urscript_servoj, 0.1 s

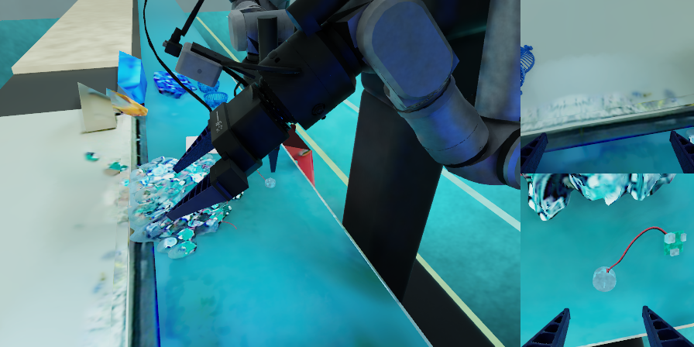R joints -50 -38 65 -117 -53 93 6, 220 -82 63, 0 0 -100, -22 -98 0, 59. L joints -8 10 8 -138 14 85 93, 438 234 237, 80 -9 -59, -14 -99 -5, 103. Camera 445 614 481, -24 -82 -52, -96 28 0
servoj([-0.8780, -0.6626, 1.1421, -2.0482, -0.9330, 1.6166, 0.1114]) # right
rq_move(108) # right
servoj([-0.1412, 0.1710, 0.1347, -2.4078, 0.2383, 1.4753, 1.6279]) # left
rq_move(0) # left

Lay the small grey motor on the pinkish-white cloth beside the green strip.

servoj([-0.8273, -0.6536, 1.1213, -2.0329, -0.8897, 1.6087, 0.2610]) # right
rq_move(135) # right
